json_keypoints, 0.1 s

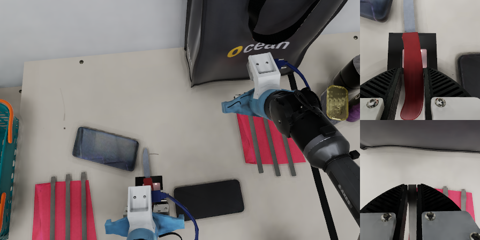R 421 -230 101, 49 4 -87, 7 -100 0, 11. L 208 35 20, 52 -4 -85, -6 -100 1, 26. Camera 164 -40 733, 33 -3 -94, -11 -99 -1
{"right": {"points": [362.5, -234.3, 206.1, 419.7, -214.4, 101.4, 421.8, -245.7, 101.2]}, "left": {"points": [145.0, 39.6, 122.4, 206.2, 11.8, 20.3, 208.9, 58.0, 19.9]}}

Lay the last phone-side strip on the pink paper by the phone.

{"right": {"points": [378.5, -250.9, 167.7, 419.1, -236.6, 54.9, 419.7, -263.1, 54.8]}, "left": {"points": [147.0, 40.2, 122.5, 208.5, 0.2, 20.9, 212.6, 72.4, 20.7]}}
